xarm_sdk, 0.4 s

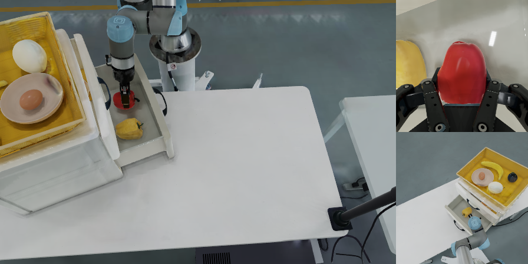R 397 -3 72, 26 0 -96, -80 -55 -22, 58. Camera 841 492 973, -43 -19 -88, -42 91 1
arm.set_servo_cartesian([397.1, -2.8, 71.9, -167.3, -8.5, -57.3])
arm.set_gripper_position(561)

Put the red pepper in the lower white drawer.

arm.set_servo_cartesian([398.3, -3.5, 60.1, -167.3, -8.5, -57.3])
arm.set_gripper_position(171)
